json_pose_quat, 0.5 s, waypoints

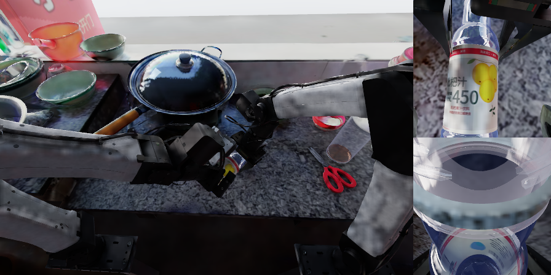R 264 -59 51, -13 41 -90, -69 -69 -21, 64. L 202 -3 106, 46 -45 -77, -69 -72 1, 98. Camera -79 0 566, 65 5 -75, 5 -100 -3
{"right": {"position": [0.264, -0.059, 0.051], "rotation": [0.173, -0.908, 0.355, 0.141], "gripper": 0.064}, "left": {"position": [0.202, -0.003, 0.106], "rotation": [0.131, 0.872, -0.349, 0.316], "gripper": 0.098}}

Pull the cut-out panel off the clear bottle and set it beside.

{"right": {"position": [0.263, -0.060, 0.053], "rotation": [0.176, -0.908, 0.354, 0.138], "gripper": 0.057}, "left": {"position": [0.214, -0.009, 0.073], "rotation": [0.128, 0.860, -0.371, 0.327], "gripper": 0.084}}
